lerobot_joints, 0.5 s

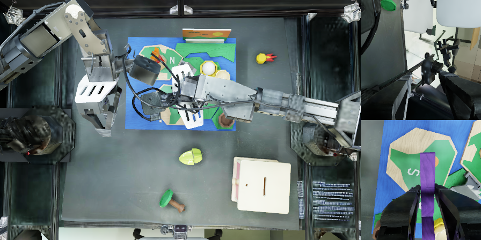R joints -13 13 -8 2 69 -27, 99 -2 177, 3 25 -97, 97 24 9, 16. L joints 30 4 -14 -53 116 8, 21 142 359, -79 -7 -61, -61 -3 79, 32. Camera 6 -14 861, 5 2 -100, 0 -100 -2
{"right_j1.pos": -13.1, "right_j2.pos": 13.2, "right_j3.pos": -7.8, "right_j4.pos": 2.3, "right_j5.pos": 69.3, "right_j6.pos": -27.1, "right_grip.pos": 27, "left_j1.pos": 30.3, "left_j2.pos": 3.8, "left_j3.pos": -14.5, "left_j4.pos": -53.0, "left_j5.pos": 115.9, "left_j6.pos": 7.9, "left_grip.pos": 55}

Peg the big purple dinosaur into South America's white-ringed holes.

{"right_j1.pos": -15.7, "right_j2.pos": 18.4, "right_j3.pos": -13.6, "right_j4.pos": -0.2, "right_j5.pos": 83.8, "right_j6.pos": -14.1, "right_grip.pos": 0, "left_j1.pos": 16.5, "left_j2.pos": 3.0, "left_j3.pos": -23.6, "left_j4.pos": -31.3, "left_j5.pos": 118.0, "left_j6.pos": 3.0, "left_grip.pos": 63}
